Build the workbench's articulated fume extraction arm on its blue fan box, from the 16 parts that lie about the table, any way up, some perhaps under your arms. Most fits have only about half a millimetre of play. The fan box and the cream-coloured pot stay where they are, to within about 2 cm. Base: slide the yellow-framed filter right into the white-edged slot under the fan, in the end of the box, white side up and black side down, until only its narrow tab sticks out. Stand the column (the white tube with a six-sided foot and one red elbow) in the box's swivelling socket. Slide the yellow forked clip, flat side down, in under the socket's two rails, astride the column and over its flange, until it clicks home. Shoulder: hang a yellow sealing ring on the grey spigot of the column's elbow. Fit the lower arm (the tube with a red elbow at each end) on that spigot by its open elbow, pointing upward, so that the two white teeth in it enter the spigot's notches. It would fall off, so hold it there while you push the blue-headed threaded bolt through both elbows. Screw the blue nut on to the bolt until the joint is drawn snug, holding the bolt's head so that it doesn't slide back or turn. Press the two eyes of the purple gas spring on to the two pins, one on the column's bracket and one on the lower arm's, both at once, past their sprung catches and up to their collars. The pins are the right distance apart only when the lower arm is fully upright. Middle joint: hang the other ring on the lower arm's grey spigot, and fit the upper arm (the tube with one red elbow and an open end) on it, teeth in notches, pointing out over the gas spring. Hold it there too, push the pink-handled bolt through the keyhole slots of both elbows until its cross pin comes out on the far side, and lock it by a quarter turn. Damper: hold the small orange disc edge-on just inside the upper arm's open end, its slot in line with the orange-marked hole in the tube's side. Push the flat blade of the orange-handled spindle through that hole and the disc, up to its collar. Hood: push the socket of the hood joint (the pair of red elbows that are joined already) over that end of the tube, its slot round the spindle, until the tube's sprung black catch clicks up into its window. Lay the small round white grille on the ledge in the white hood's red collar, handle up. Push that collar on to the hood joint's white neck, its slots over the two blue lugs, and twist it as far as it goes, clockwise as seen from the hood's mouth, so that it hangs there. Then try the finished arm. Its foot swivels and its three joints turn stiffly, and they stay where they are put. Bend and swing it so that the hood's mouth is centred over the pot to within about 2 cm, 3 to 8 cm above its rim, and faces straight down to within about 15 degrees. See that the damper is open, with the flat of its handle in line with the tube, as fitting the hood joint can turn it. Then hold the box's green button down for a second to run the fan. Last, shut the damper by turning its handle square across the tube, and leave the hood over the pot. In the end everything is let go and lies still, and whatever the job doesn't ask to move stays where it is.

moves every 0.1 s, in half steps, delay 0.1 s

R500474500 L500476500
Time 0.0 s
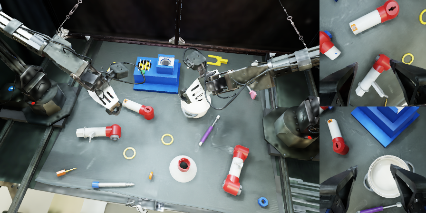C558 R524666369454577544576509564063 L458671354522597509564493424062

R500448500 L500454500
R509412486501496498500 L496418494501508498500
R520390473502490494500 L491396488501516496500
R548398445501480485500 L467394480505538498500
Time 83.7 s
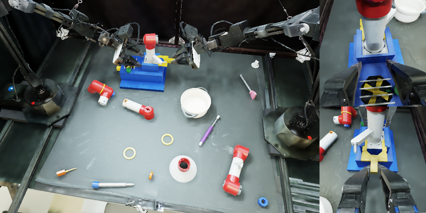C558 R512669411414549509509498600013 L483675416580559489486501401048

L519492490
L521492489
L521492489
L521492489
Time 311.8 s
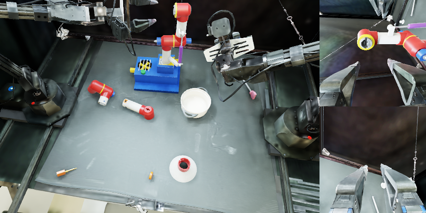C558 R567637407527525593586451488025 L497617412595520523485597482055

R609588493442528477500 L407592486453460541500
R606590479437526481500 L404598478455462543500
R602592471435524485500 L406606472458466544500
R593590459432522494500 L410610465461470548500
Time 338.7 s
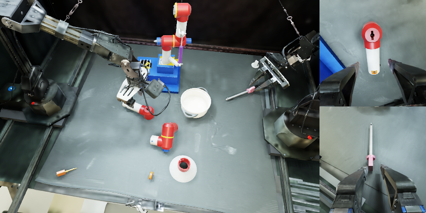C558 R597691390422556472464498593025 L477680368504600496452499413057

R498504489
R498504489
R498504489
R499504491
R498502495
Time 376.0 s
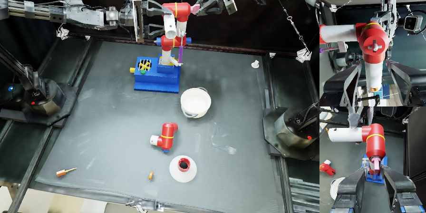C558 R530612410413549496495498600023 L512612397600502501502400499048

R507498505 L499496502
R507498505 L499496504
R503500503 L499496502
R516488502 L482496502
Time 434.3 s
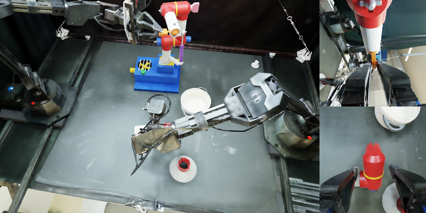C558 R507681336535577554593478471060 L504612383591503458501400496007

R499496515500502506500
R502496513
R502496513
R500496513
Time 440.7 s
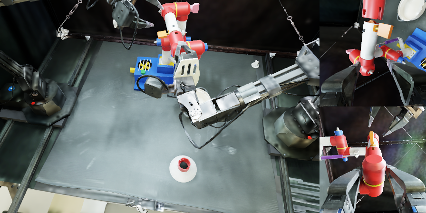C558 R515613369484496599504400497042 L501609399581557511446582480052

L512490496527510495500
L511488493525510494500
L509492493517508495500
L506494494508504496500
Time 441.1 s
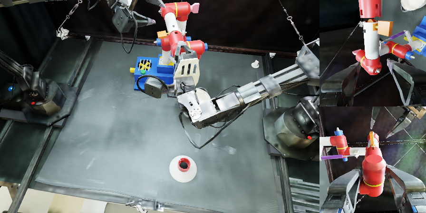C558 R515613369484496599503400497042 L502608399583554515447584494052

L504498495
L504500495
L505498493
L505500491
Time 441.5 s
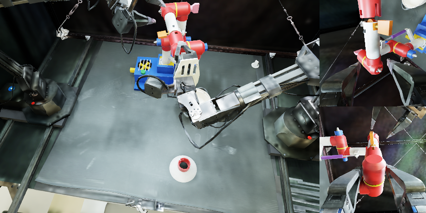C558 R515613369484496599503400497042 L502607399583553515447585497052

L504500495
hold
hold
hold
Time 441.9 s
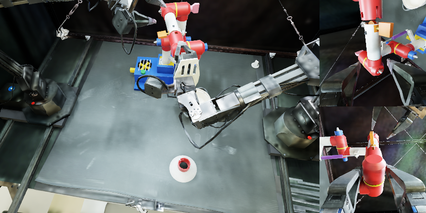C558 R515613369484496599503400497042 L503607399584552515448585497052

hold
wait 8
L514510497501502498500
L525520494499504496500
L525518494501504496500
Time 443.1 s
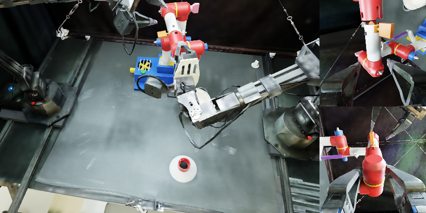C558 R515613369484496599503400497042 L504608398584552515448585497052

L523516496
L522512499
L519510501
L515504499
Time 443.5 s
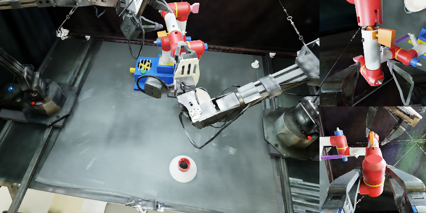C558 R515613369484496599503400497042 L508612398585551514449586497052

L513498498
L513492500
L513494500
L511488500
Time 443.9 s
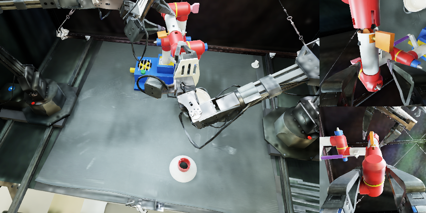C558 R515613369484496599503400497042 L510614398584552514448585497052

L511488500
L512490502
L508488501
L506484500
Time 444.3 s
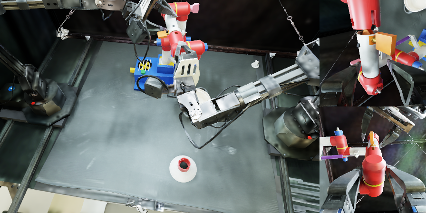C558 R515613369484496599503400497042 L511615399584552514448585497052

L504484501
L504482501
L502484501
L502484501
L502488501
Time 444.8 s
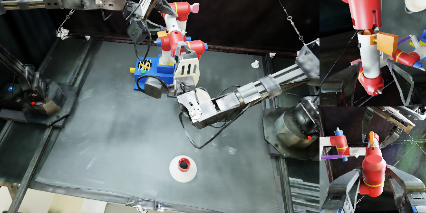C558 R515613369484496599503400497042 L512615399585552514448585498052

L501490498
L500492500
hold
hold
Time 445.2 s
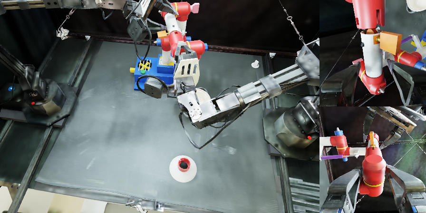C558 R515613369484496599503400497042 L512614399585551514449586498052

L499496497
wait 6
L500500500500500500460
L500500500500502500460
L501500498500502500462
L500498500501500498468
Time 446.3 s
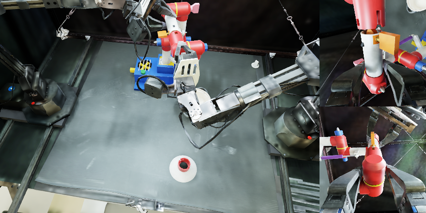C558 R515613369484496599503400497042 L512613398585551513449586499033

L501498503500498500469
L501502503500500500469
hold
hold
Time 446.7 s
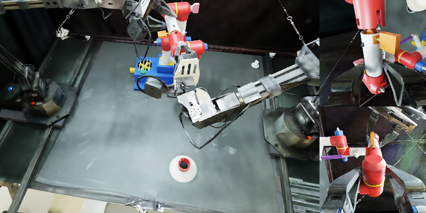C558 R515613369484496599503400497042 L512613398585551513449586499033

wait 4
R499500502501502498490
R499498502501504498490
R496498505501506498490
R495496507501506498490
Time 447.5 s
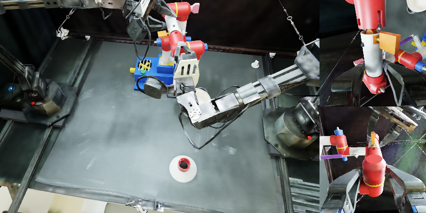C558 R515613369485496599502400496042 L512613398585551513449586498033

R497498508
R500498506
R501498504
R501498504
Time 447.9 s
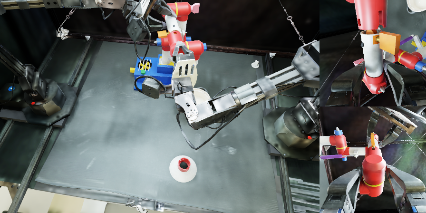C558 R514612369486496599502400496042 L512613398585550513449586499033

R501498504
R501500504
R501500504
hold
hold
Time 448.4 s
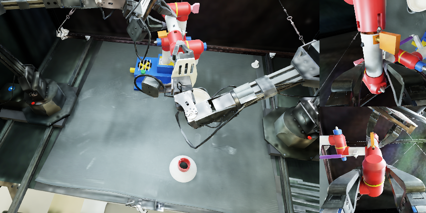C558 R514612370487496599502400496042 L512613398585550513449586499033

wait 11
R502500501
R501500503
R501498504
hold
hold
hold
hold
hold
hold
hold
hold
hold
R504500499
hold
R504500501
R504500501
R504500499
R504498501
hold
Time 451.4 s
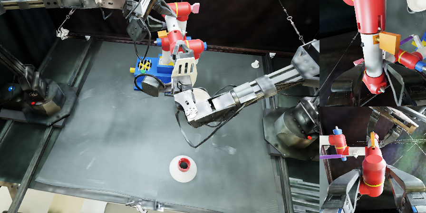C558 R515612370487496599501400496042 L512613398585550513449586499033

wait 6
R499500502
R499500504
R498500506
R498502506
R498500506
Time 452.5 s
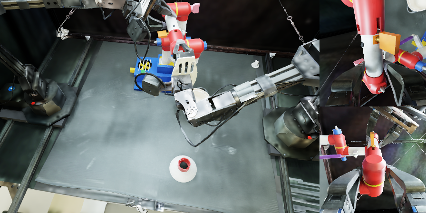C558 R515612371487496599501400496042 L512613398585550513449586499033

R497500503
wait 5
R499500504
R498500506
R499500508
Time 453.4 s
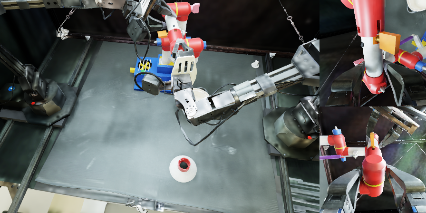C558 R514612372487496599502400496042 L512613398585550513449586499033

R498500506
R498500506
R500500506
hold
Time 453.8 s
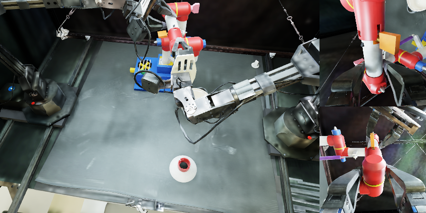C558 R514612373487496599502400496042 L512613398585550513449586499033

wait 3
R499500502
R499500504
R499498508
R499498508
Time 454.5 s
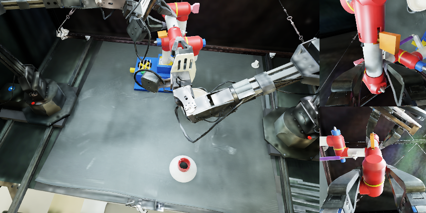C558 R514612374487496599502400496042 L512613398585550513449586499033

R499500508500502500490
R499500508
R498498510
R498498512
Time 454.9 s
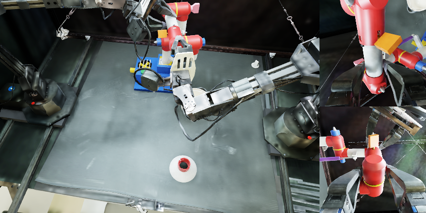C558 R514612375487496599502400496042 L512613399585550513449586499033

R498498512
R498498512
R498498512
R499498515
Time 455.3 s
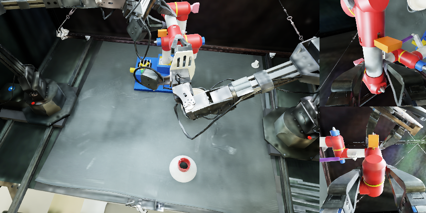C558 R514612376488496599502400496042 L512613399585550514449586499033

R498498510
R497498508 L499500496
R498498506
R499498504 L499498496
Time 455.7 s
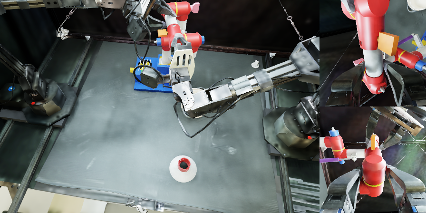C558 R514612377488496599502400496042 L512613399585550514449586499033

hold
hold
hold
hold
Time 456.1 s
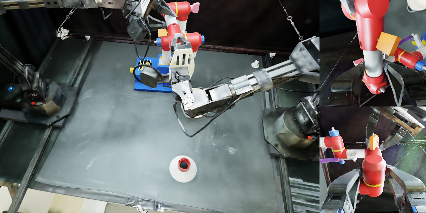C558 R514612377488496599502400496042 L512613399585550514449586499033

hold
hold
hold
hold
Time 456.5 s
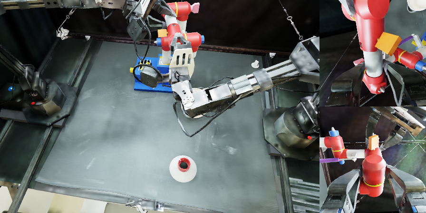C558 R514612377488496599502400496042 L512613399585550513449586499033

R500500500502500501518
R500500500502500501518
R500500500500500500515
R501506498
R501506498
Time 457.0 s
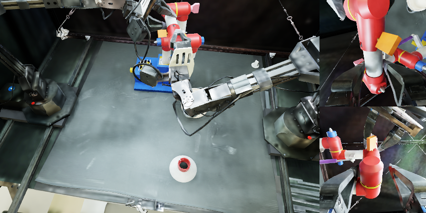C558 R513611378488495599502400495058 L512613398585551513449586499033

R501506498
R501504498
hold
hold
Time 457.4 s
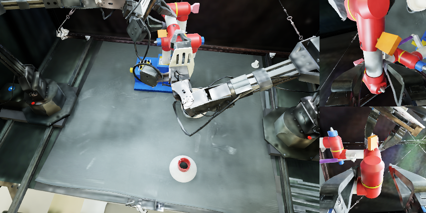C558 R514612378488496599502400496058 L512613398585551513449586499033

R502502484
R504502465
R505504446
R505504434
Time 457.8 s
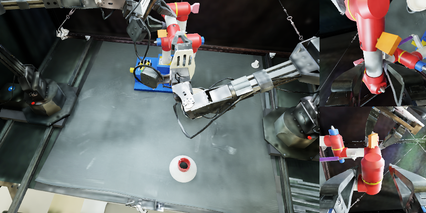C558 R514612375489496599502400496058 L512613398585551513449586499033

R510498442484494503500
R514488454466490505500
R524474470449486507500
R529466479439482510500
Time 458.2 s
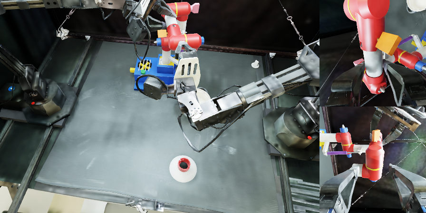C558 R516612366486508599502400509058 L512613398585551513449586499033

R530462488432480511500
R530462494429478513500
R530464506428478512500
R531466520428480512500
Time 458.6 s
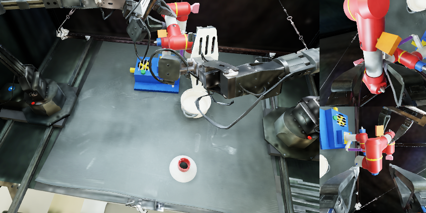C558 R521607364473546585503412548059 L512613398585551513449586499033

R525470524431482513500
R519478524434484512500
R513486522441484510500
R511492521445486510500
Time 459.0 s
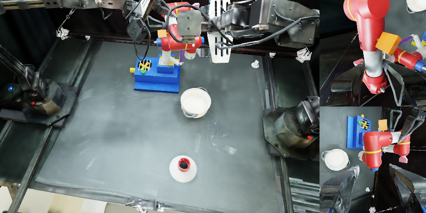C558 R527603368463574556500439579059 L512613398585551513449586499033

R507498517452486510500
R505498517454486511500
R501500515455486511500
R499502515456488510500
